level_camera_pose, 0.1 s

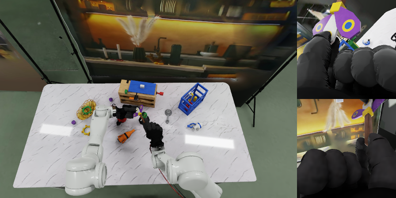R -23 1051 439, -81 11 58, -39 63 -67, 9, tips 7 -137 187, 8 -167 189, 10 -130 121, 20 -128 110, 29 -125 98. L -69 1097 555, 68 -72 -12, 73 68 3, 0, tips -29 152 178, -30 171 178, -16 137 116, -2 136 108, 9 134 100. Camera 1298, 0 87 50, 100 0 0
R494763360419511558461563433009t500500500i500500500m500500500r500500500l500500500 L483774389568428488573568503000t500500500i500500500m500500500r500500500l500500500

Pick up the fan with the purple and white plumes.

R494763360419511558461563433000 L483774389568427488573568503000i500501500
